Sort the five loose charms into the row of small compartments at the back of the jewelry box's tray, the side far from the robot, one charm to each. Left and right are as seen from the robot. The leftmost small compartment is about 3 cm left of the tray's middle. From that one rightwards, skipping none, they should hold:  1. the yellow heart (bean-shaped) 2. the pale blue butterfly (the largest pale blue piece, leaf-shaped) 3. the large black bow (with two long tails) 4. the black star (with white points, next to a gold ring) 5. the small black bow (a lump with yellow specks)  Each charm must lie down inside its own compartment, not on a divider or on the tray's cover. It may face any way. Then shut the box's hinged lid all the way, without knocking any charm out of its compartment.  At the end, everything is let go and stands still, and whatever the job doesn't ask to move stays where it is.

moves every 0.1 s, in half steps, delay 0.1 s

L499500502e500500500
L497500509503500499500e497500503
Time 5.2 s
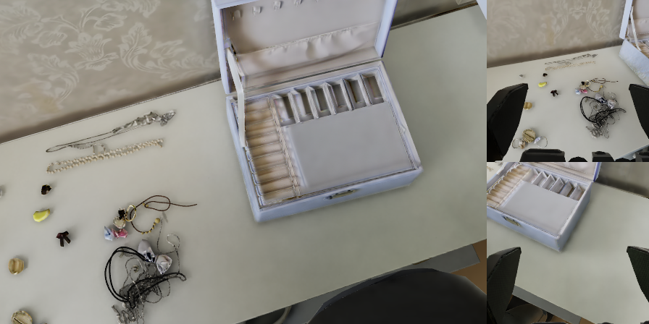C572 R580643291443557560575505566082e602640231 L452645244505525597600496496081e487654190

L493498519505500498500e492502505
L488498528508498495500e487502508
L486494538509498493500e481502510
L485496548510498489500e477502515
L486498557511498487500e474502518
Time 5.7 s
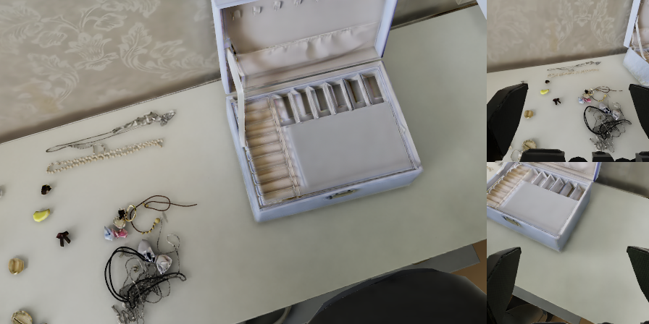C572 R580643291443557560575505566082e602640231 L449645251503520598600493498081e485654192

L486502563510498484500e474502520
L486504567506498483500e471500521
L489510572502496482500e468498525
L491516573500496481500e469498527
L496522577497496480500e468496529
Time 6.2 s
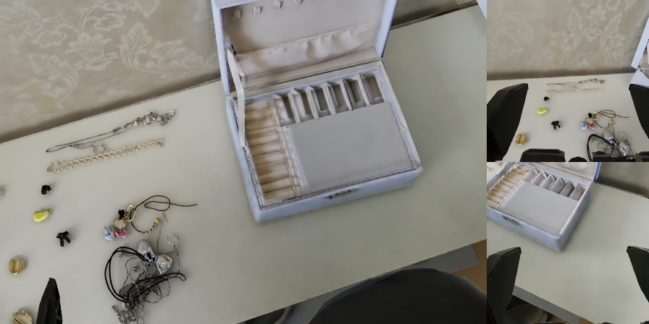C572 R580643291443557560575505566082e602640231 L444647265500516599598481503081e478654197

L498528576490494480500e466494528
L503534573486494480500e466492530
L505540570481492482500e468490531
L507548564476492485500e468488531
L510552555472492488500e468486531
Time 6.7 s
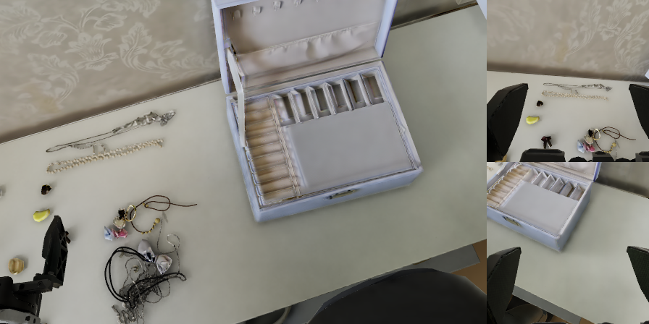C572 R580643291443557560575505566082e602640231 L443655281496527596595470513081e471652204

L509558546467490490500e470484530
L507558534465490496500e472484530
L504558525464488500500e473482528
L499558515463488504500e476482525
L495554507462488505500e476480525
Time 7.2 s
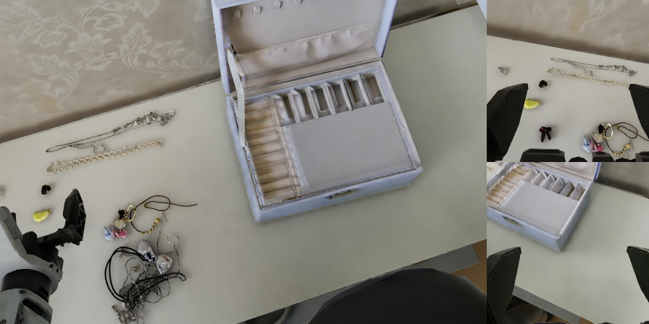C572 R580643291443557560575505566082e602640231 L444668288488552584592474529081e465649210

L491548497463488508500e479480524
L489542490464488511500e482482521
L486534486468490512500e485484518
L484526486473490511500e486484516
L482520485477490511500e487484512
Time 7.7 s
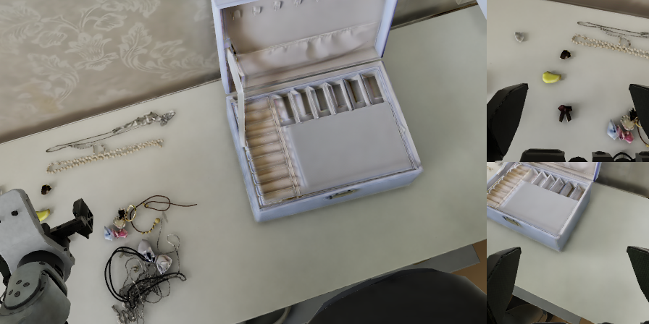C572 R580643291443557560575505566082e602640231 L441678285477572566590491542081e461645214

L483512488481492510500e490488511
L486504493488494509500e492490510
L490498498494496506500e495492507
L492492504e496494505
L493488508
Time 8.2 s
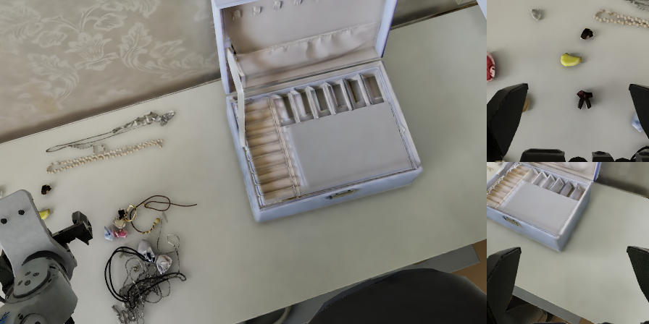C572 R580643291443557560575505566082e602640231 L440682282471578556589501546081e460643215

L493486508
L493486508
L495484509
L495488507
L497492503
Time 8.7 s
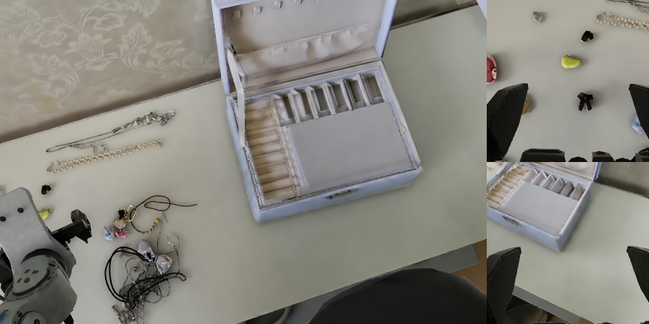C572 R580643291443557560575505566082e602640231 L439681283470577556589501546081e460643216

L497494503
L499496502
hold
hold
hold
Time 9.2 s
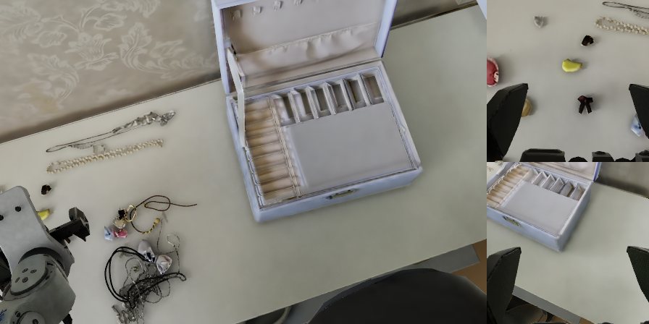C572 R580643291443557560575505566082e602640231 L439680283470576557589501546081e460643216

hold
L497506503500494500460
L493514508500490500460
L491518512500492500467
L491522512497496501486
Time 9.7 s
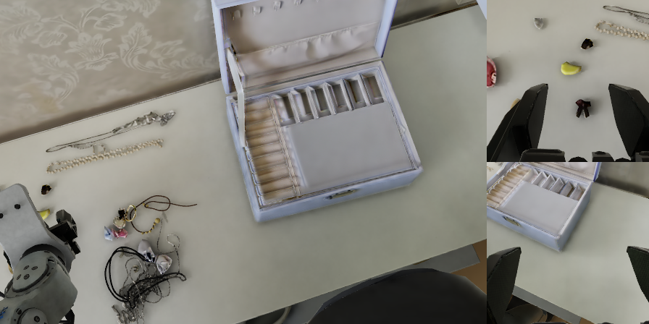C572 R580643291443557560575505566082e602640231 L438681285468576557587499550039e461644218

L488532517497492501495
L485542524498486499500
L484546522497486501500
L484546515495488502500
L488540509495494502500
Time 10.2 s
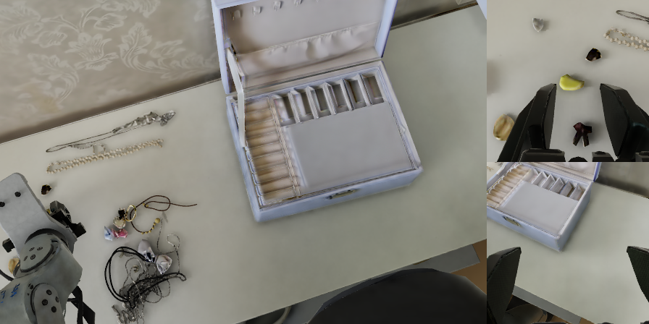C572 R580643291443557560575505566082e602640231 L435688289464576554582499557034e462646223

L494534504
L497520501
L501510503
L504506501
L504506499
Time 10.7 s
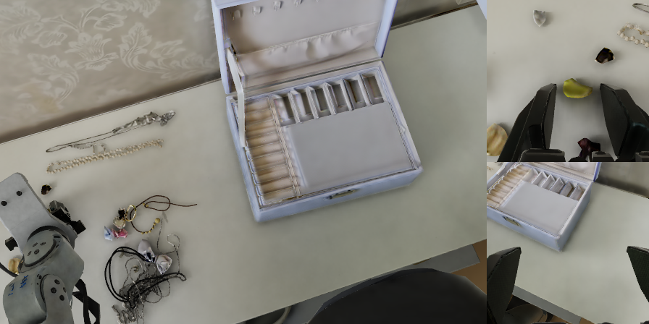C572 R580643291443557560575505566082e602640231 L434692290462576552581500559034e464646225

L504506499
L504506499
L504506499
L504506499
L505506498
L503504497
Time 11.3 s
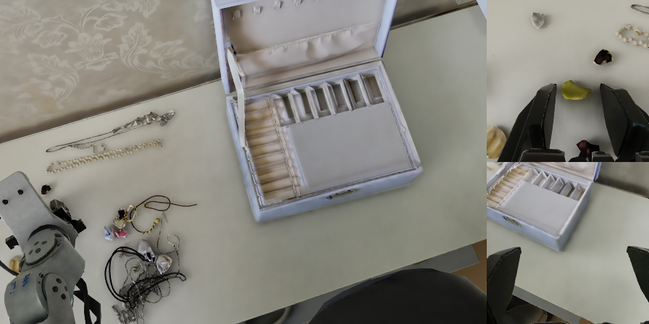C572 R580643291443557560575505566082e602640231 L434692290462576552581501558034e464646225

L503504497
L503504497498500499477
L503504497500500500477
L501504496500500500488
L501502498500500500490
L501502498498500499490
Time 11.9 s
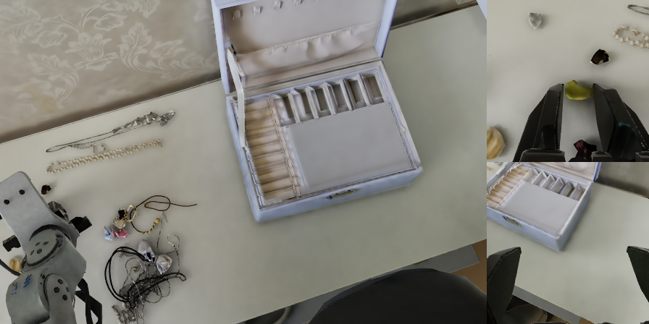C572 R580643291443557560575505566082e602640231 L434692291462576553582500558022e464646225

L501502498498500499490
hold
hold
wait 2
L501478498
L503454499
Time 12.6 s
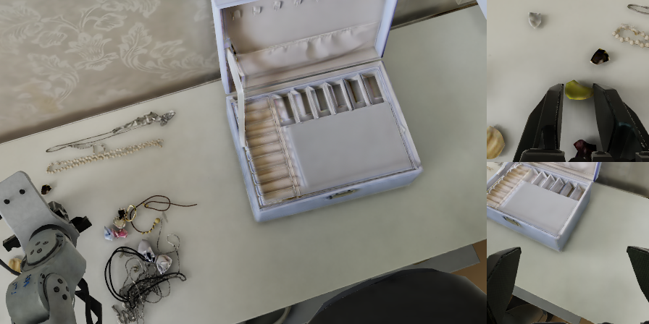C572 R580643291443557560575505566082e602640231 L434692290462577552582501557022e463646225

L523430506503506499490
L541410521510514502490
L583422528510530502490
L612438532510542502490
L635446534511550500490
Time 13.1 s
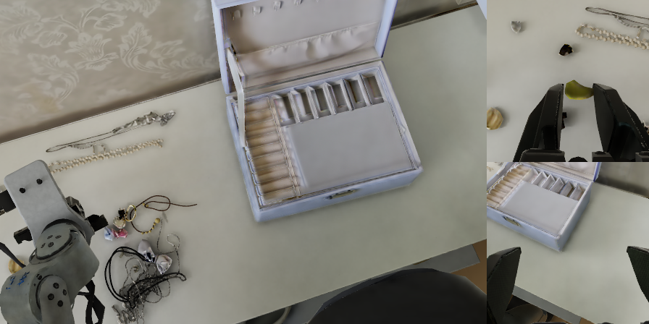C572 R580643291443557560575505566082e602640231 L445682291470578555588502547022e463646225

L647450536511554500490
L653450536511556500490
L652452533511554500490
L652456531508556501490
L652460531508558501490
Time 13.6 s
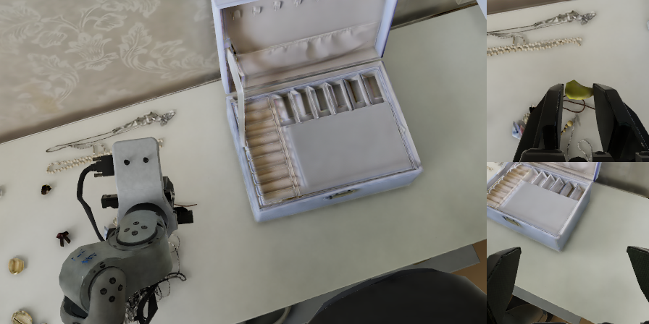C572 R580643291443557560575505566082e602640231 L482673298498575566600500503022e468647233

L643468545506558500490
L635478557506558500490
L609492580504550501490e527444584
L592502593504544501490e532434582
L566506594504534499490
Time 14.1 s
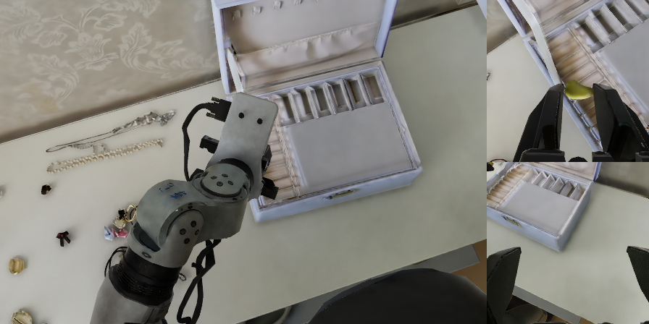C572 R580643291443557560575505566082e602640231 L511668312528574562591499460022e476641249

L549510583506528500490
L524504564506518500490
L515496548508512501490
L504488531508506501490
L503480522509502499490
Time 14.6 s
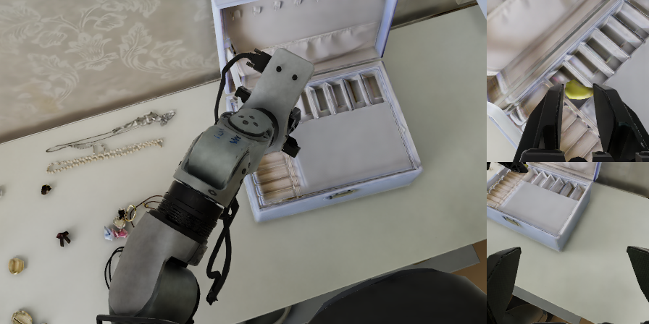C572 R580643291443557560575505566082e602640231 L518673322536575556584499446022e482632258

L502476518509502499490
L505474517510500497490
L505474517510500497490
L507474517510500497490
L506478513507502498490
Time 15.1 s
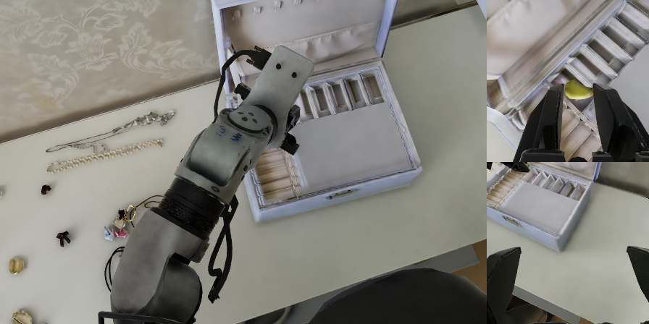C572 R580643291443557560575505566082e602640231 L518672323537574557584500446022e483632259

L504486508
L499494504
hold
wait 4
L501512498
L502524494
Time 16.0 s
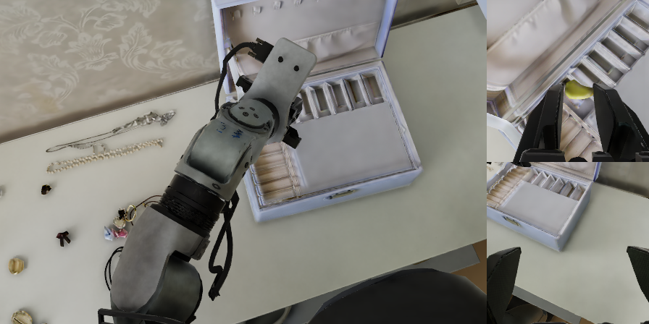C572 R580643291443557560575505566082e602640231 L519670324537572558584500446022e483631259

L502534494
L503536492
L504530495
L503524497
L503516497
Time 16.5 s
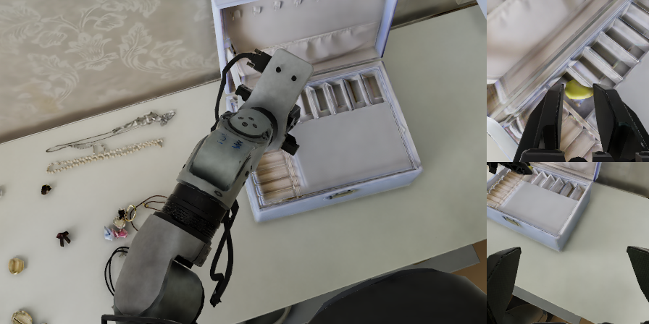C572 R580643291443557560575505566082e602640231 L519675324537572559584501446022e483634258

L501512496
L502510494
L502508494
L504508495
L504508495
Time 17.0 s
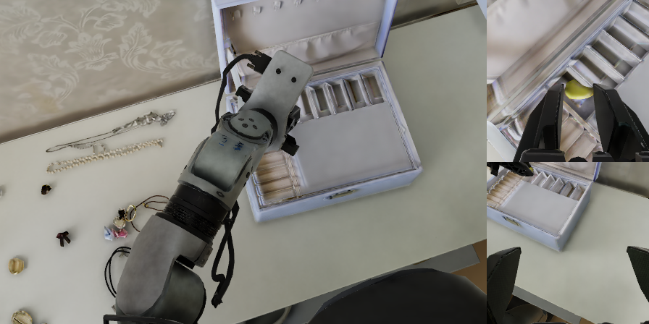C572 R580643291443557560575505566082e602640231 L519676324537572559584501446022e484634258

L501506496
L501504498
hold
hold
L501500498500500500514
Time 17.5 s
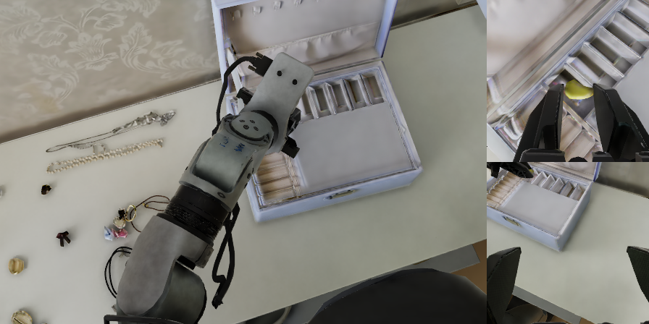C572 R580643291443557560575505566082e602640231 L519677324537572558584501446022e484634258

L501500498500500500511
L500500500500500500506
hold
hold
hold
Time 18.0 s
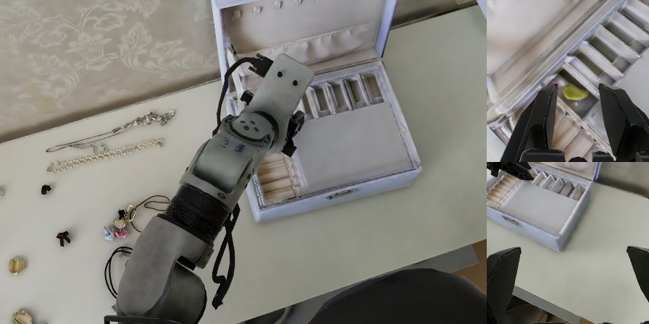C572 R580643291443557560575505566082e602640231 L519677323537572558584500446032e483634257

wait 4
L496480492
L491460484
L473446450504506495500
L458446421505512491500
L440464400508518490500
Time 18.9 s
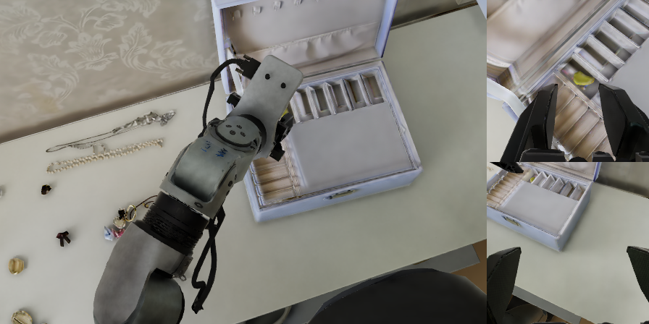C572 R580643291443557560575505566082e602640231 L513672319536572559584502446032e476634254

L441476394510524489500
L426496405507526492500
L417504423504526495500
L401516443502524501500
L389530447499522504500
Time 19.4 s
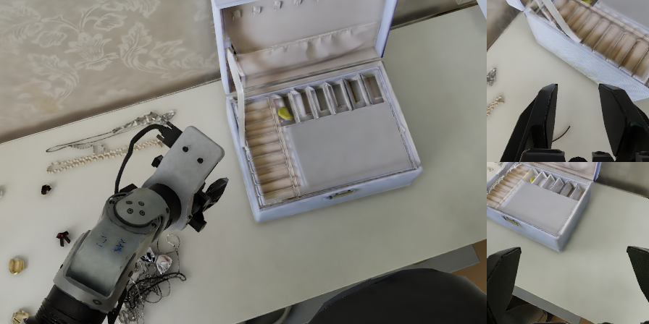C572 R580643291443557560575505566082e602640231 L492672297547570554576500434032e457632233

L382536451496520505500
L376538449495518507500
L380538450495516507500
L382538451495516507500
L400532458495512507500
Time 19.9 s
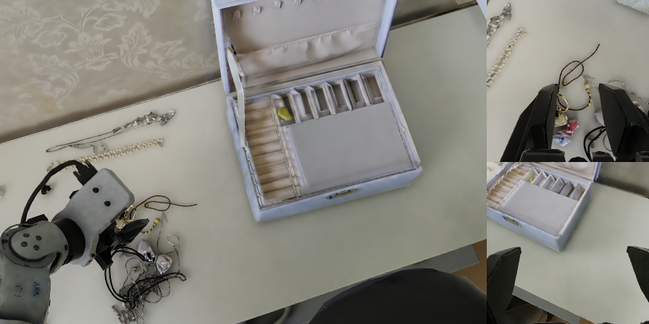C572 R580643291443557560575505566082e602640231 L465680286552574543564500423032e453629224

L416528461495510507500
L440518472496506505500
L455514477
L473510482
L485506488
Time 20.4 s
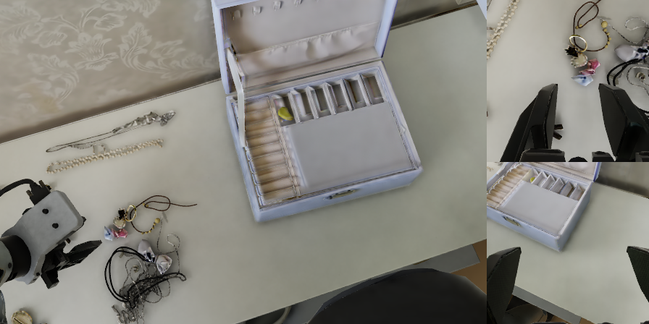C572 R580643291443557560575505566082e602640231 L453684281552576539559501420032e455632227

L492502493
L496502494
L496502494
L496502494
L496502494
L495502496
hold
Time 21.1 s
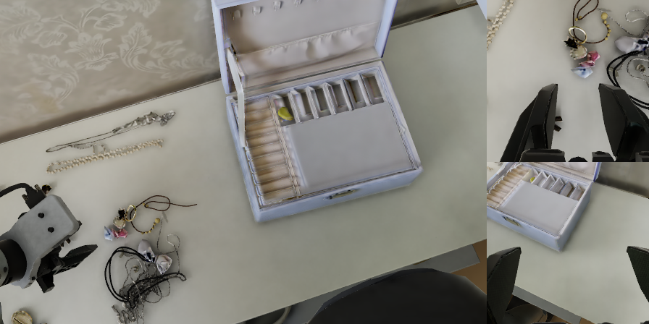C572 R580643291443557560575505566082e602640231 L453684280551577538560500420032e455632227

hold
hold
hold
hold
L512510507500504500500
L526522511500510500500
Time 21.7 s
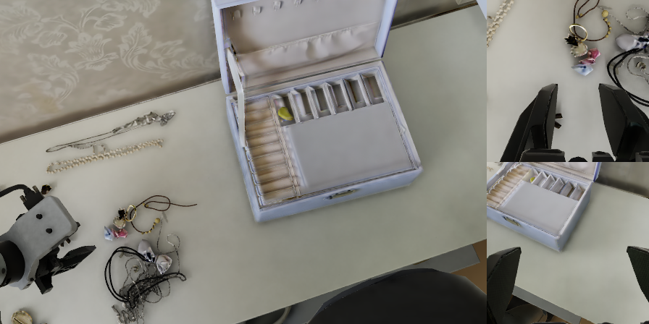C572 R580643291443557560575505566082e602640231 L453685280552576539560500420032e456633228

L529532513499512502500
L524536509499512504500
L513534505499506504500
L504528501
L498516499
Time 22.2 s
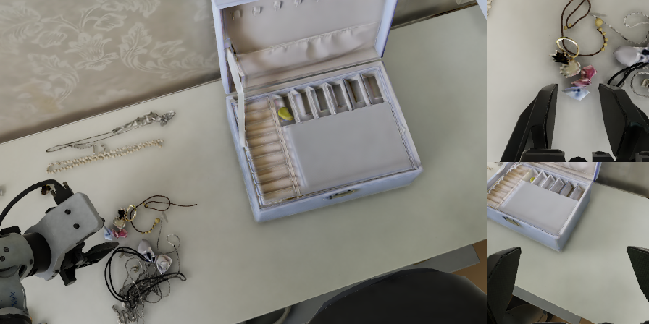C572 R580643291443557560575505566082e602640231 L458691283555576535555499416032e458636232

L496508499
L501504498
L501504498
hold
L501504498
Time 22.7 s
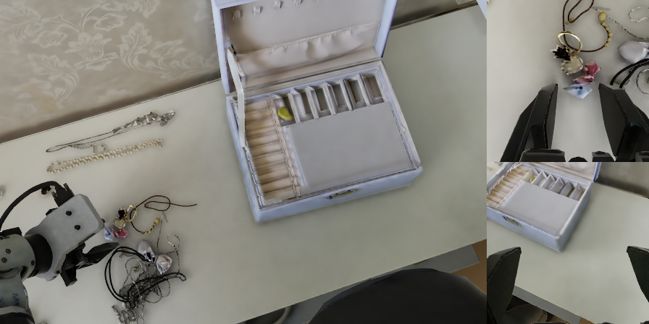C572 R580643291443557560575505566082e602640231 L458692283554576536555500416032e459637233

hold
L500502500497502501489
L500502500498500499489
L499502497500500500493
hold
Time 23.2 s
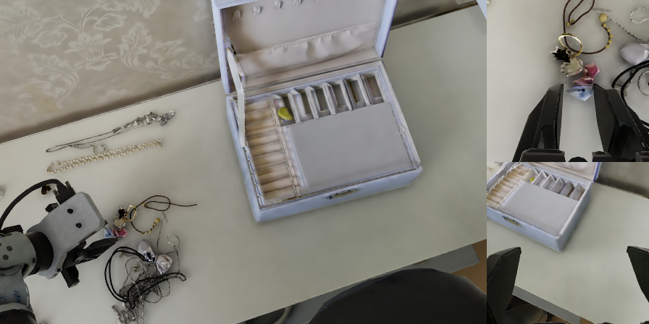C572 R580643291443557560575505566082e602640231 L458692283555576535554500416023e459637234

hold
hold
L499502497498500499489
L499502497498500499489
L500502500500500500490
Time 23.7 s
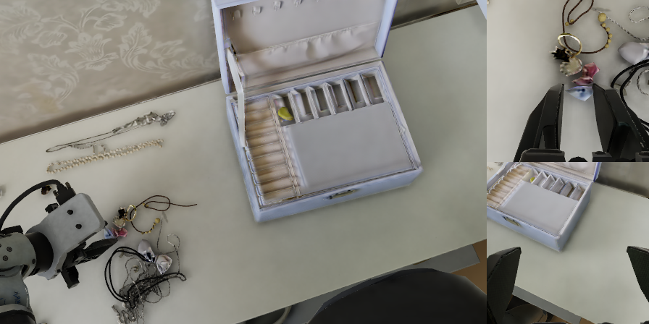C572 R580643291443557560575505566082e602640231 L458692283555576535554500416022e459637234

L500500500500500500490
L502500501500500500490
hold
hold
hold
hold
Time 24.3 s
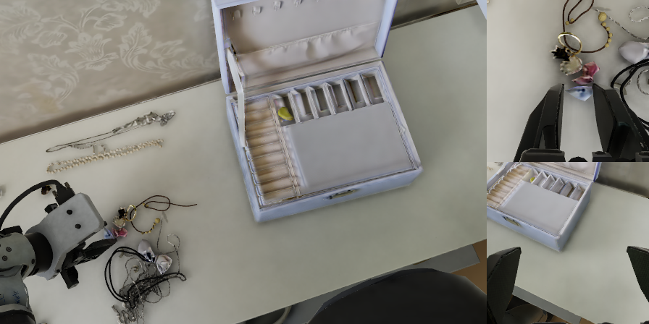C572 R580643291443557560575505566082e602640231 L458692283555576535554500416022e458635232

L500478500
L503456499
L539428516503494497490
L579408541509486493490
L618416555510478489490
L641432563513474488490
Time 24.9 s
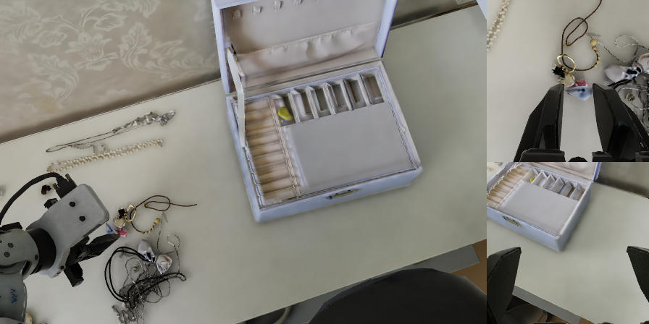C572 R580643291443557560575505566082e602640231 L463682284551577538560500420022e454630226

L645444563513470488490
L640442561512468490490
L637446562512468490490
L633450563512464491490
L625462573506466496490
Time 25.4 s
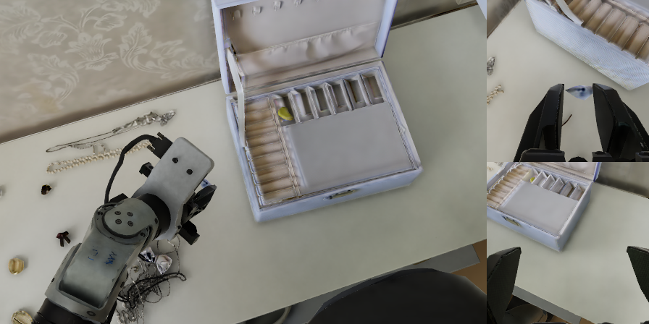C572 R580643291443557560575505566082e602640231 L498672299545569557579499439022e461634235

L616470578501468503490
L599488585495466507490
L589500583493464508490
L561514577494470506490
L540522572496476505490
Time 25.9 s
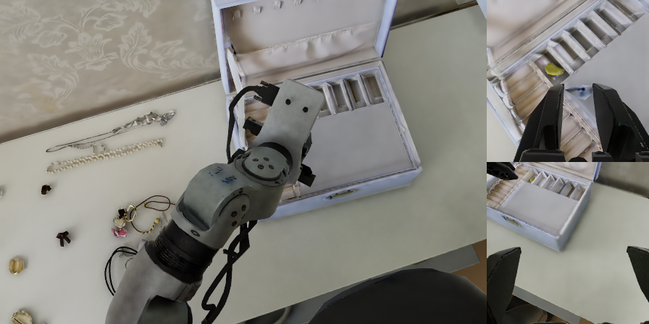C572 R580643291443557560575505566082e602640231 L525671315531572562590498457022e482640253

L508524560502484505490
L502520547504494501490
L497512537506498500490
L502504530507500498490
L507492522509502499490
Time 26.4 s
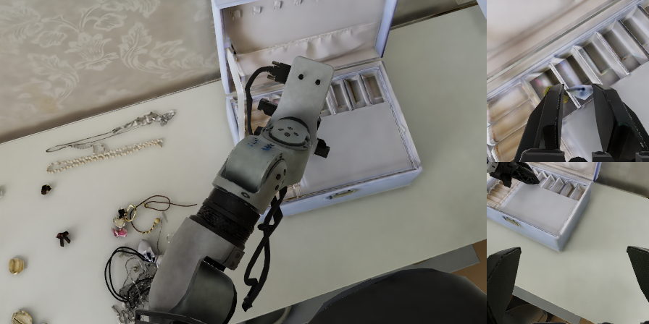C572 R580643291443557560575505566082e602640231 L524678324523574563594500466022e491637258

L507486515508502501490
L507486509506504500490
L508486507
L511486506
L511486506
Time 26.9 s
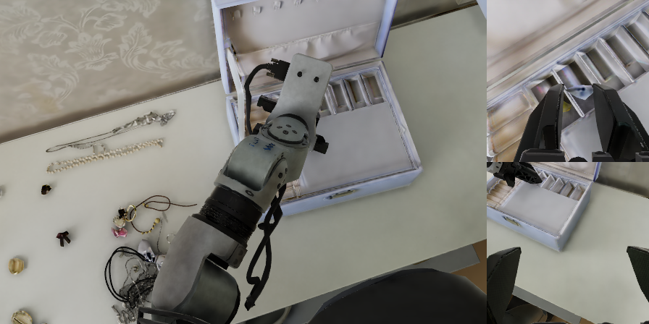C572 R580643291443557560575505566082e602640231 L524678325524573564594500465022e491636258

L508486507
L506488506
L505492504
L504494501
L501496503
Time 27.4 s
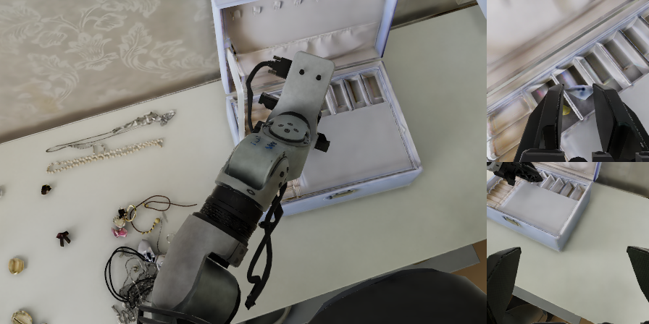C572 R580643291443557560575505566082e602640231 L524677325524572565593501464022e491636259

L502498501
hold
hold
hold
L500500500500498500514
L500500500500498500511
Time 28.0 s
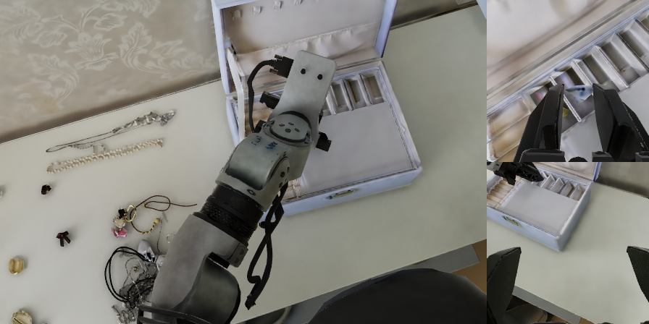C572 R580643291443557560575505566082e602640231 L525677325525572565593501464025e491636259

L500500500498500499506
hold
hold
hold
hold
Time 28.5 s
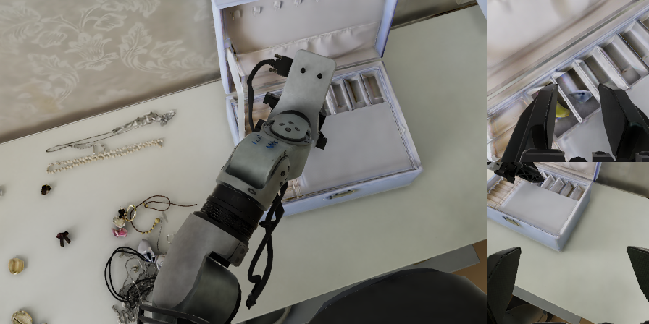C572 R580643291443557560575505566082e602640231 L524677326524572565593501464032e489636258

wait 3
L497480490
L492460482
L471448451503514497500
L448452426504526495500
L428466406508540495500
L428476398509550493500
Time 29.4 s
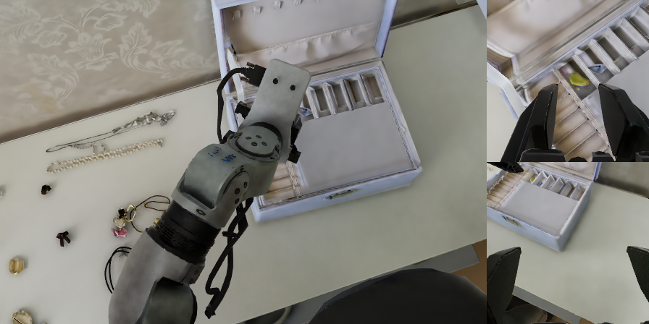C572 R580643291443557560575505566082e602640231 L514670317528571564591502458032e479637253

L416494402506536494500
L413504411505524493500
L400512428501500496500
L386514444503482499500
L381518453500474500500
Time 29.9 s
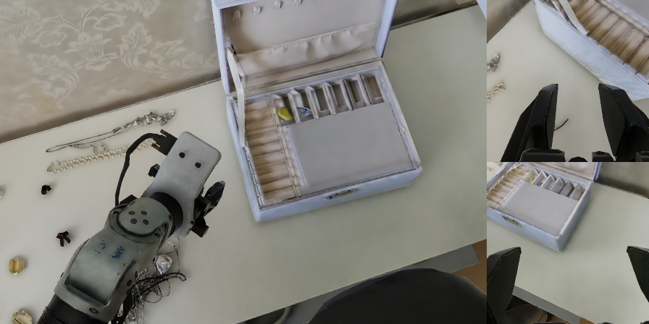C572 R580643291443557560575505566082e602640231 L488673295538571559585499447032e456633229

L371518456499472502500
L366520458499470504500
L362524457498468506500
L366522458498470506500
L370522460498472506500
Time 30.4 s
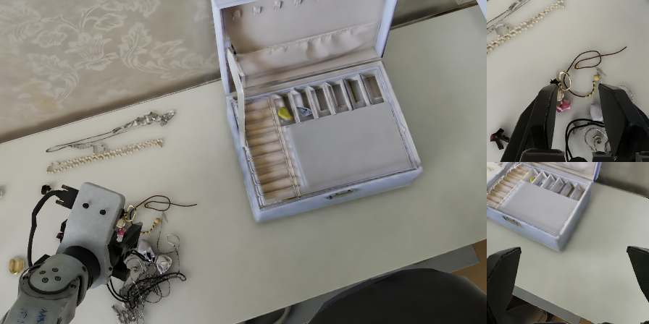C572 R580643291443557560575505566082e602640231 L461680283524575562594498467032e453628214

L387518466498476506500
L403516467498480506500
L428510474498486506500
L446506478498490506500
L467502486498494506500
